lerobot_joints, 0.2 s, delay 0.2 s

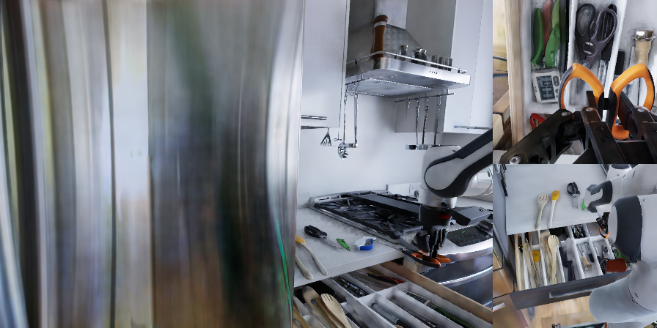R joints -4 -15 -3 -148 -1 135 -15, 427 -50 75, 1 0 -100, -14 99 0, 26. Camera -43 724 427, 94 -33 -10, -33 -94 2
{"j1.pos": -4.1, "j2.pos": -15.0, "j3.pos": -2.5, "j4.pos": -147.9, "j5.pos": -0.5, "j6.pos": 135.4, "j7.pos": -15.4, "grip.pos": 30}

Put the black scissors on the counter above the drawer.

{"j1.pos": -3.8, "j2.pos": -3.6, "j3.pos": -2.1, "j4.pos": -136.0, "j5.pos": 0.8, "j6.pos": 135.8, "j7.pos": -14.6, "grip.pos": 0}
